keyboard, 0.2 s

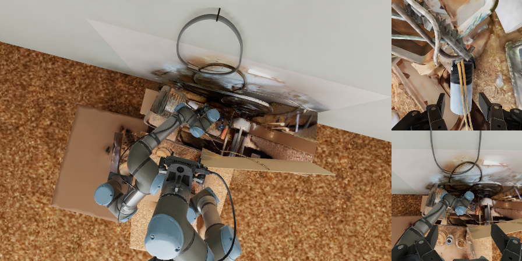R -26 667 -60, 13 87 47, 97 -2 -23, 88. L 14 1427 96, -33 94 -13, 80 35 48, 59. Camera 1488, 1 100 4, 100 -1 0

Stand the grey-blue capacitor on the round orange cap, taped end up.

L> a5 f17 s2 i1
